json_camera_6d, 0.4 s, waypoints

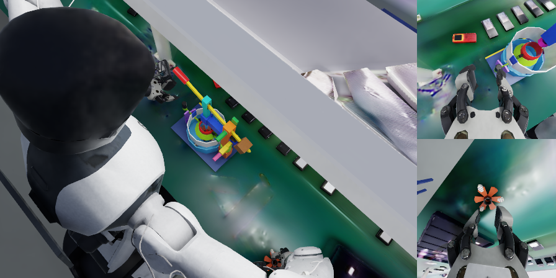R 247 432 977, -12 36 93, -10 -93 35, 34. L -134 -183 1099, 77 -1 63, 28 90 -33, 43. Camera 1131, 0 -35 -94
{"right": {"position": [0.247, 0.432, 0.977], "rotation": [-0.988, 0.056, -0.146, -0.104, -0.932, 0.347], "gripper": 0.034}, "left": {"position": [-0.134, -0.183, 1.099], "rotation": [0.565, -0.436, -0.700, 0.284, 0.900, -0.332], "gripper": 0.043}}

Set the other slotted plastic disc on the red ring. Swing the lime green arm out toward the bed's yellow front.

{"right": {"position": [0.247, 0.433, 0.977], "rotation": [-0.988, 0.057, -0.147, -0.105, -0.932, 0.347], "gripper": 0.035}, "left": {"position": [-0.121, -0.139, 1.113], "rotation": [0.540, -0.533, -0.651, 0.451, 0.837, -0.312], "gripper": 0.043}}
